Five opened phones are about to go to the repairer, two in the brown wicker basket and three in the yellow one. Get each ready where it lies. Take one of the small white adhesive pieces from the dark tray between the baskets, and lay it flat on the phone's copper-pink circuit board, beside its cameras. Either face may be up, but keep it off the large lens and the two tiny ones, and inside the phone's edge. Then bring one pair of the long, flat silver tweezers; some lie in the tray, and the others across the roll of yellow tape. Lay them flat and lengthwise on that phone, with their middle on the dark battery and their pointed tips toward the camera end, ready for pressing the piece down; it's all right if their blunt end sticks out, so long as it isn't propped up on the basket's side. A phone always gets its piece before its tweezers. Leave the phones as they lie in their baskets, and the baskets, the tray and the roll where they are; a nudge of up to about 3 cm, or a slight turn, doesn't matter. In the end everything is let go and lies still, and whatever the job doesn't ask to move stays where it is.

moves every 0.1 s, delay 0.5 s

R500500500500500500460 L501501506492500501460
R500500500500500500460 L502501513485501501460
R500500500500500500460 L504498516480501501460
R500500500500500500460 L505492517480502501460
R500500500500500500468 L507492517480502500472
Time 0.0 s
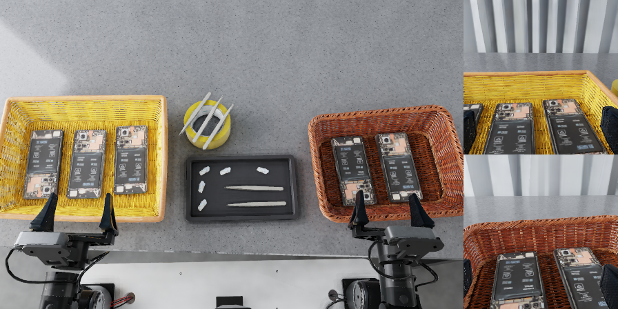C570 R576682299506510599600506494100 L429678297504506600600499496100

R500500500500500500485 L510493516479503499489
L513493514479504499500
L514494512479504499500
L515495510479505500500
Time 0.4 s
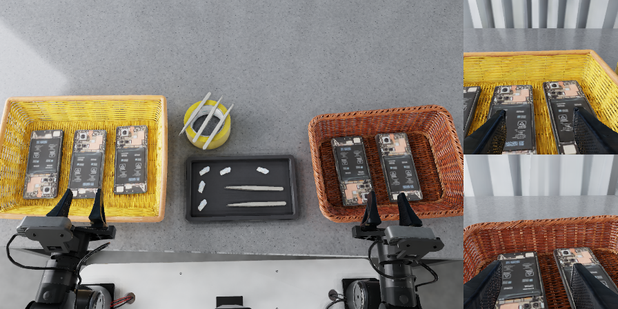C570 R576682299506510599600506494037 L429681301504528596600500496037

L517495509479505500500
L519495507479506501500
L522496505478507500500
L524496502478507501500
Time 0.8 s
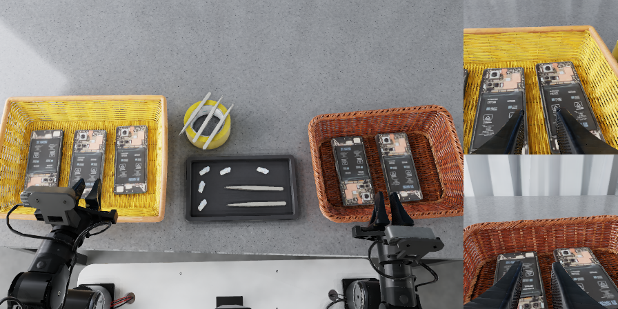C570 R576682299506510599600506494022 L433681305508551586600497492026

L527497499478508502500
L529497496479509503500
L530497493479509503500
L531497490479510504500
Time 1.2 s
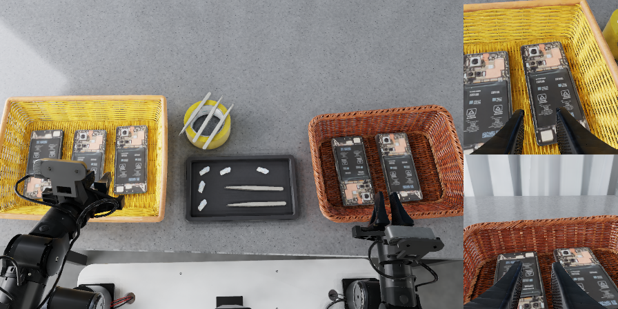C570 R576682299506510599600506494022 L438681309512571570599496487026

L533496487480511505500
L537499483484512504500
L540501480487513503500
L537501479490512502500
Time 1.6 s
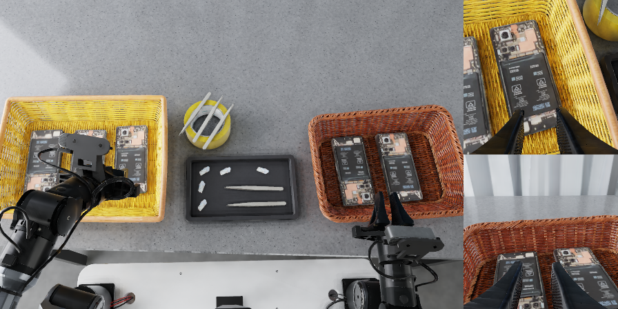C570 R576682299506510599600506494022 L446682310515584552598496479026

L536503478491511502500
L535505476491511503500
L536507475491512503500
L533513475490511505500
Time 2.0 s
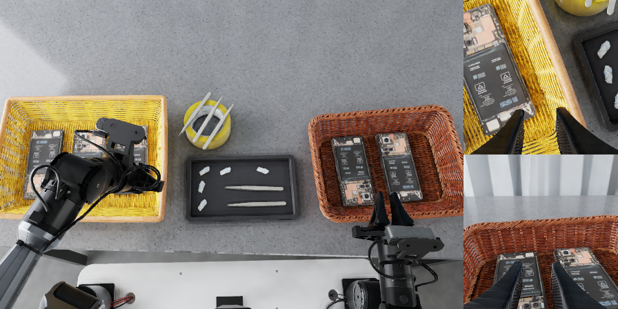C570 R576682299506510599600506494022 L459684309516594531593496464026

L527515476490509506500
L521514478491507506500
L513507482493505504500
L507505485494503504500
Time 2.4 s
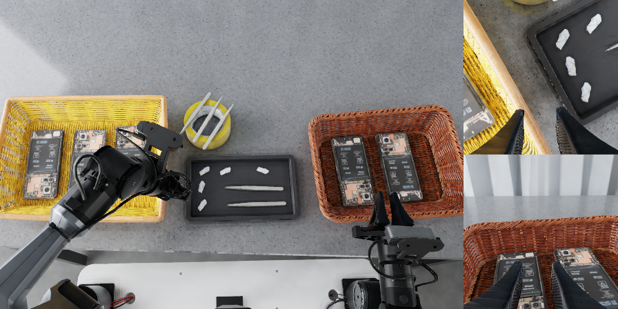C570 R576682299506510599600506494022 L472688305517596522587496451026

L503504487494501504500
L501503488494501504500
L500501489495500503500
L499499489495500503500
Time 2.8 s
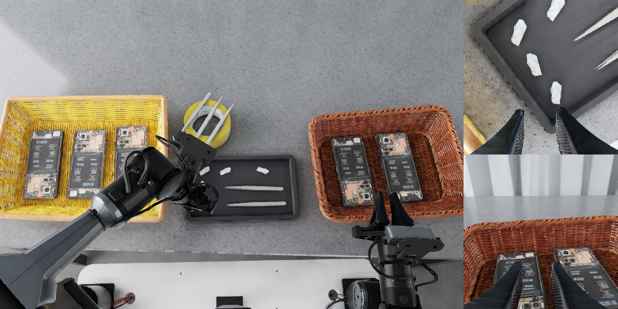C570 R576682299506510599600506494022 L481696301512598512582497443026

L499497489496500503500
L499497489496500502500
L499497489496500502500
L498495489496500502500
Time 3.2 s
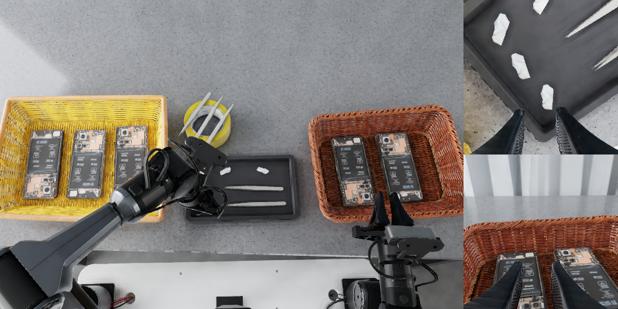C570 R576682299506510599600506494022 L483701300508599508581498442026

L497492489497500502500
L497489489497500501500
L496488489
L495488489
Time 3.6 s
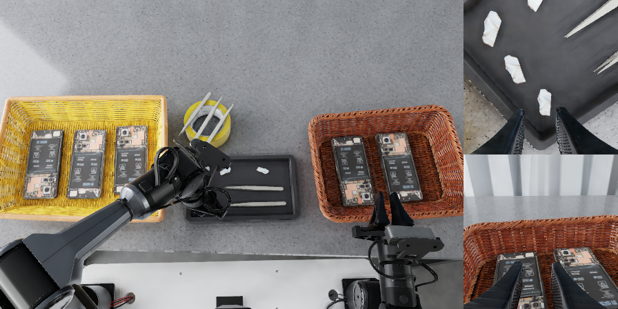C570 R576682299506510599600506494022 L484704300506600505581498441026

L495488489
L496489490
L496491492
L496495495
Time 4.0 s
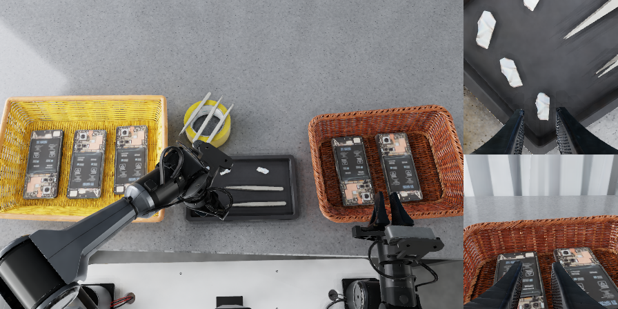C570 R576682299506510599600506494022 L484705300505600504581498441026

L497498497
hold
hold
hold
hold
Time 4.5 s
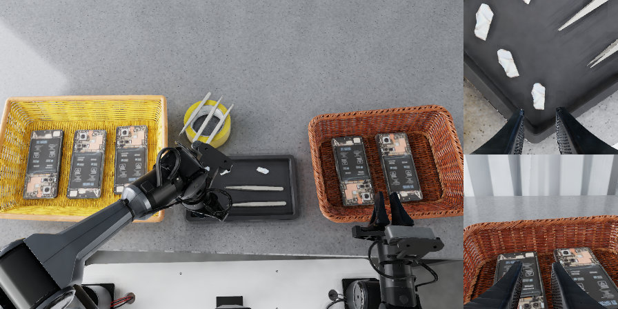C570 R576682299506510599600506494022 L484702298505600503581497441026

L500506502498499502500
L501510504497499504500
L501515505496500505500
L501517504497500504500
L500513502498500503500
L500511502
L500511502
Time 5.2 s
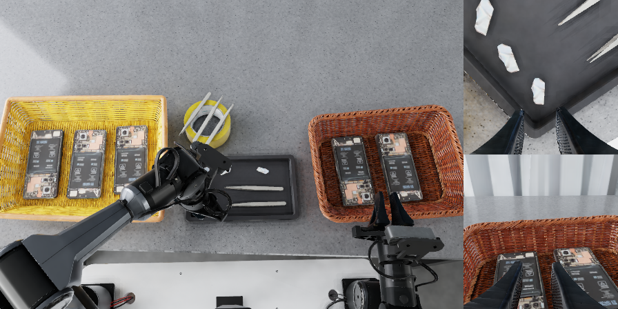C570 R576682299506510599600506494022 L484702297504600502581498441026

L499513502
L499515502
L498516501
L498514501
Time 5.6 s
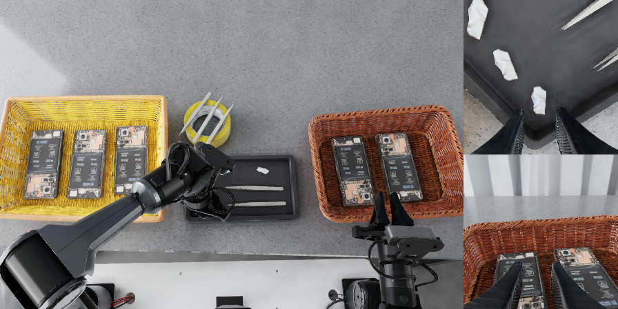C570 R576682299506510599600506494022 L484706298501600499581498441026

L498510501
L499508500
L499507500
L498506500
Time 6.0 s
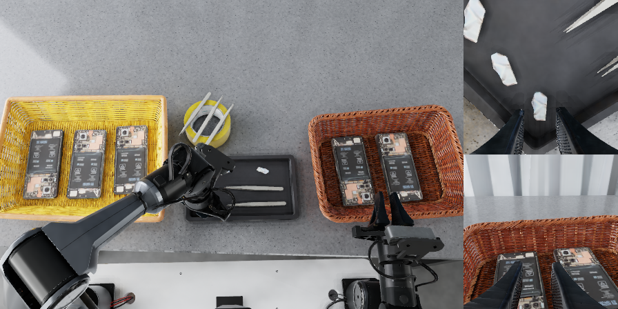C570 R576682299506510599600506494022 L484708298501600499581498442026

L498506500
L498506500
L498505501
L499503501
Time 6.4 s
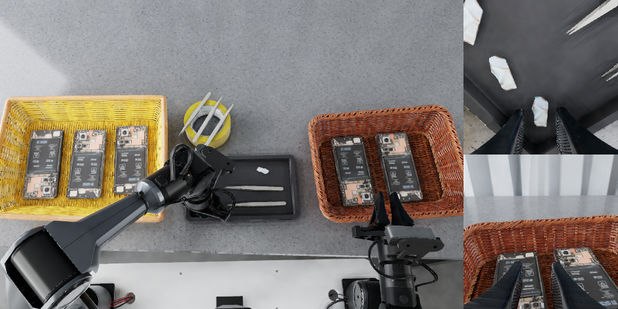C570 R576682299506510599600506494022 L484709298501600499581498442026

L499503500
L499503500
L499503500
L499503500500501500482
L499503500500501501482
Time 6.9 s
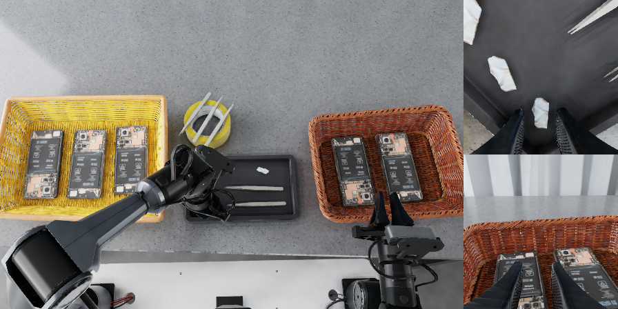C570 R576682299506510599600506494022 L484710298501600498581499442026

L500503499500501501492
L500503499
L500502499
L500503499
R500501507492500501500 L499490499
R500502514485499501500 L499477499
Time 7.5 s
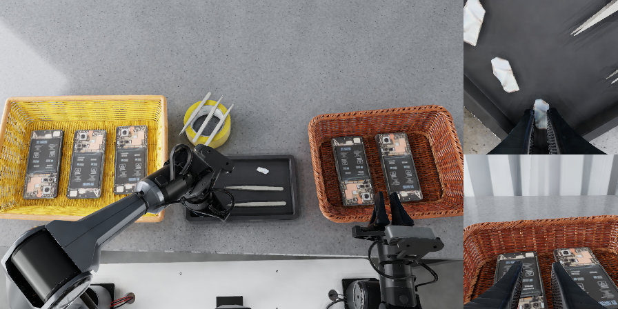C570 R576682299506510599600506494022 L484710298501600499581499442011

R499498519480498501500 L497467500502500498500
R497487521482497499500 L495459501505499495500
R495486520482495497500 L488455502508498492500
R493490519481493495500 L483455504509497491500
R491493517480491492500 L473460505508495492500
R489493517481490491500 L466466504508493494500
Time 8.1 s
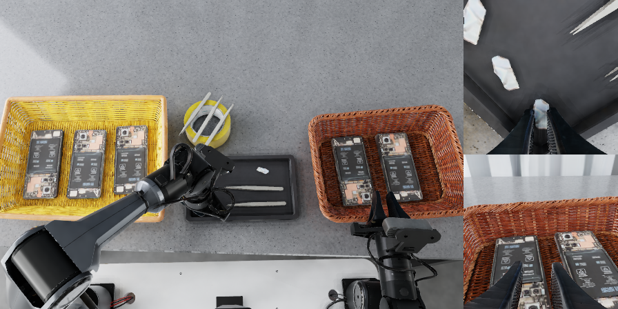C570 R576687302505527596600506493022 L484708298500600498581499442011

R492493512487492494500 L475477502505495496500
R492494510488492494500 L472484503504494498500
R490494511487490493500 L466487506504493499500
R491493509489492495500 L470489505504494499500
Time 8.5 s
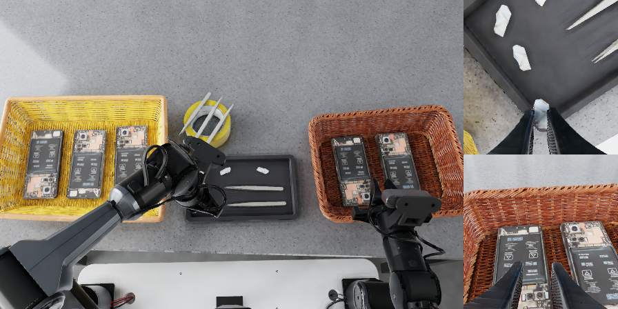C570 R575685307502547588600501498022 L480695299509599508583497444011

R488493509489491495500 L468491505504494500500
R485494509487490495500 L463493506504493501500
R488494507489491495500 L469494505503494501500
R487494507489490494500 L466494506503494502500
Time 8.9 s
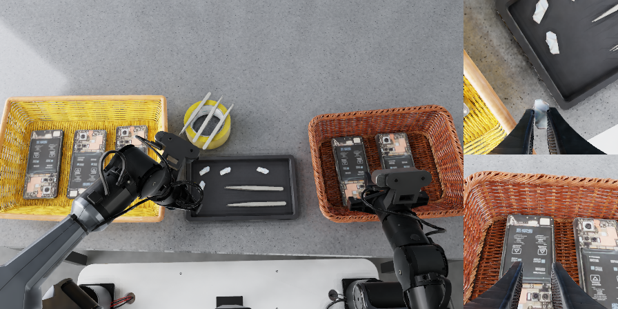C570 R572685310498561579600494507022 L470690300512599512587496451011

R484495507487488494500 L463495506503493502500
R486495505489489495500 L468495506503494502500
R485495504489488494500 L466496506503494502500
R481495503488487494500 L462496506503493503500
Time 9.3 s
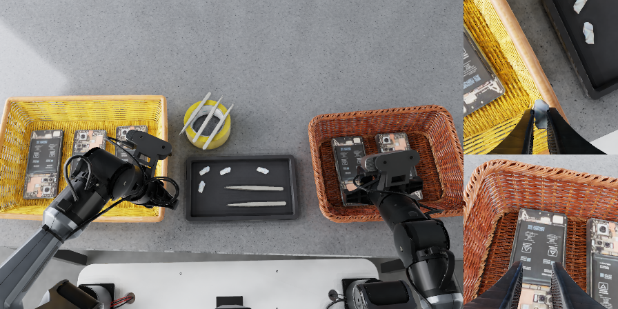C570 R568685313494571570598491518022 L459689301511598516591497458011

R484494502490489495500 L469496505502494502500
R483494501490488494500 L467495506502494503500
R480495500489486494500 L463495507501493503500
R483495499490488495500 L468496505501494503500
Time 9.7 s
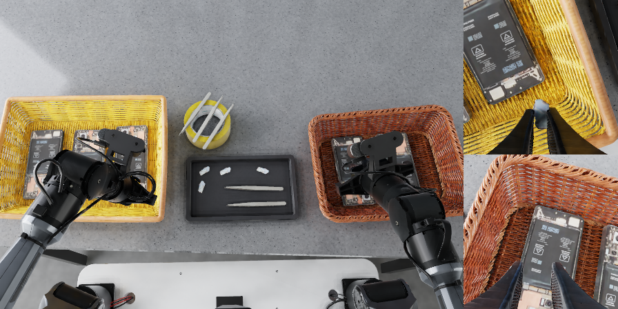C570 R564686315491580559595488530022 L449689302508598519594499465011

R482495498490487494500 L466496505501494503500
R479494498489485494500 L462496506501493503500
R482494497491487495500 L468496505501494503500
R480495495490486494500 L466496506500494503500
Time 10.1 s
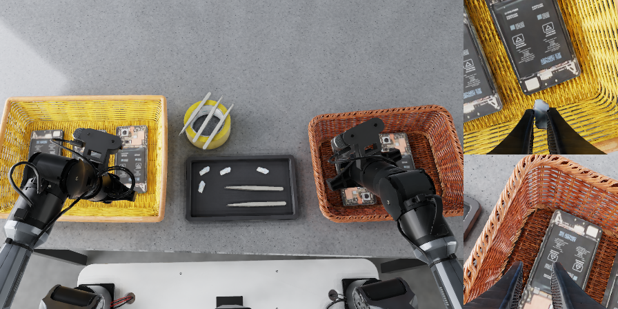C570 R558686317489586549589487543022 L437689303505598520596501473011

R477495494489485494500 L462496507499493503500
R481494493491487495500 L468496507499495502500
R479495493492486494500 L466495508499494502500
R474496492492483494500 L462496508499493502500
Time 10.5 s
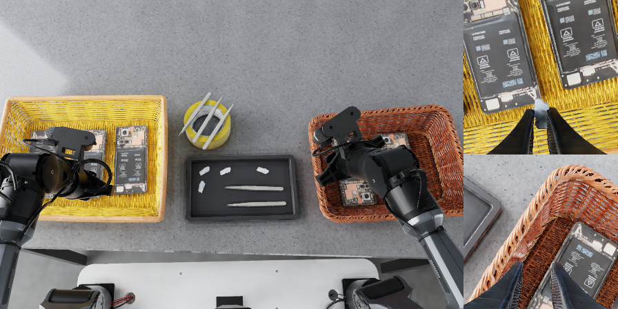C570 R552686319488591539582487556022 L426689304501598521598503481011

R479495492493486495500 L468495507499494502500
R477497491494484495500 L466498507499494501500
R472498490495482495500 L462499508498494501500
R476497489496484496500 L468499507498495501500
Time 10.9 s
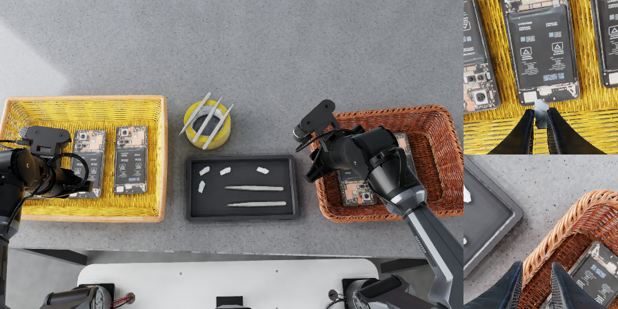C570 R545687320488595530572488568022 L416689305498598519599505487011

R476500489496484496500 L470503507497495500500
R476502489495485495500 L473506507496495499500
R476502490495485495500 L473507506496495499500
R485497490496490497500 L481502505498497499500
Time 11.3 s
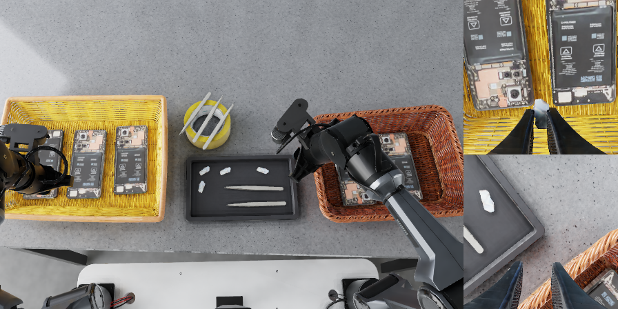C570 R535689321488596524559488580022 L404690306496599516600505496011

R492498490496493497500 L488502504498499499500
R495499490495495497500 L492502504498499499500
R496500490495495496500 L494503503
R497498490496495497500 L494502503498499499500
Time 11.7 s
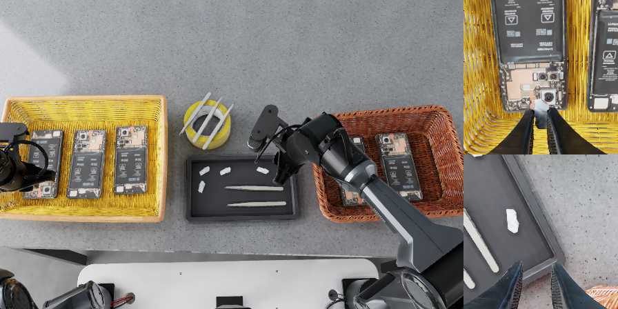C570 R526694320489598519545488589022 L395694307497599511600503502011

R498495490496495497500 L494501503
R499494490497496498500 L495500504499499500500
R498493491497496498500 L495499504499499500500
R499493491497496498500 L494499504
